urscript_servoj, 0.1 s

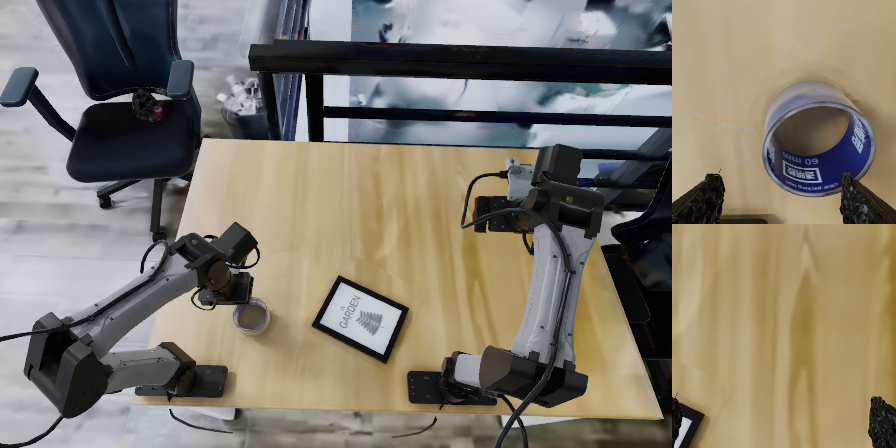R joints -14 78 99 -83 -6 -13, 282 -362 312, 47 -2 -88, -1 -100 1, 94. L joints -34 71 53 -69 0 -35, 165 197 111, 4 -3 -100, 0 -100 3, 60. Camera -136 -26 969, 51 -1 -86, 2 -100 2
servoj([-0.2510, 1.3630, 1.7332, -1.4511, -0.1016, -0.2244]) # right
rq_move(0) # right
servoj([-0.5994, 1.2442, 0.9270, -1.1964, 0.0017, -0.6127]) # left
rq_move(93) # left

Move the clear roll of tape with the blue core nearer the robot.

servoj([-0.6002, 1.2273, 0.9918, -1.3410, 0.0070, -0.6132]) # left
